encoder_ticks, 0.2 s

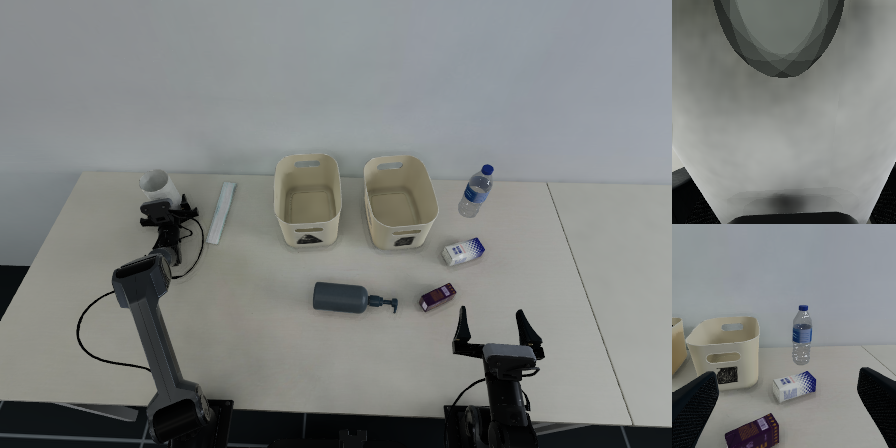R joints -3 1 2 0 4 -1, 189 -307 225, 100 -6 -3, -6 -100 2, 105. L joints 22 153 -92 11 -48 -1, 608 526 34, 95 25 -16, 25 -97 0, 71. Camera -81 -6 952, 56 2 -83, 2 -100 -1
2017,2061,2067,2052,2095,2035,105,2303,3784,996,2173,1504,2038,71

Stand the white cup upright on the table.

2017,2061,2067,2052,2095,2035,105,2301,3783,992,2176,1534,2033,66
